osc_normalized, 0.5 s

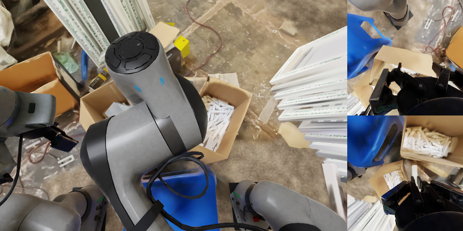R 289 8 396, 6 -5 -100, 72 70 1, 14. L 238 298 406, -2 -2 -100, 63 78 -3, 88. Camera 127 -21 908, 31 -1 -95, -3 -100 0

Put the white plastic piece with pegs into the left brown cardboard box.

[-0.052, 0.439, -0.065, 0.004, 0.005, 0.000, 1.00, -0.039, 0.464, -0.002, 0.008, -0.008, 0.011, -1.00]
